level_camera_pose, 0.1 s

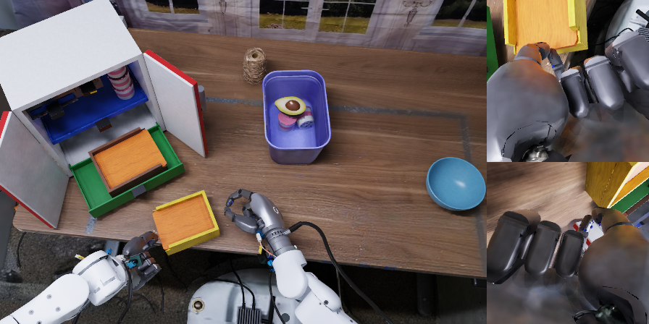R -45 1053 398, -83 50 23, -39 -23 -89, 3, tips -47 -156 229, -46 -163 228, -22 -139 132, -6 -145 127, 10 -152 120. L -222 1063 319, 60 35 72, -11 93 -36, 0, tips -44 165 216, -46 170 217, -24 151 121, -4 154 117, 18 153 117. Camera 1118, 0 90 45, 100 0 0
R489763349417550523461477411003t500500500i500500500m500500500r500500500l500500500 L444766330560535572489593464000t500500500i500500500m500500500r500500500l500500500

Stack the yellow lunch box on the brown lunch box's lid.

R498762349421556525457478412002i499498501 L440762328561535571488593465000
